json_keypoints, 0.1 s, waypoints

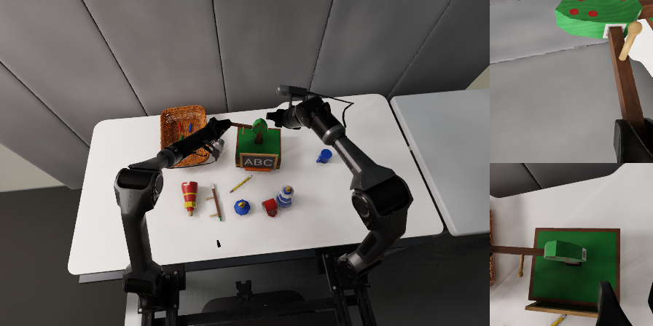R 440 -140 266, 53 13 -84, -10 -97 -21, 31. L 507 42 181, 56 -81 -15, 2 20 -98, 9. Camera -80 21 982, 47 -3 -88, -9 -100 -1
{"right": {"points": [376.9, -155.4, 366.4, 442.4, -115.1, 270.9, 437.6, -164.8, 260.3]}, "left": {"points": [439.8, 139.9, 199.5, 507.5, 45.2, 166.7, 507.0, 39.5, 195.5]}}

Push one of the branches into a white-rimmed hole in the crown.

{"right": {"points": [376.2, -156.0, 366.5, 442.4, -115.6, 271.3, 437.3, -166.2, 260.5]}, "left": {"points": [441.0, 139.8, 200.4, 507.9, 46.8, 156.7, 506.9, 36.6, 205.7]}}
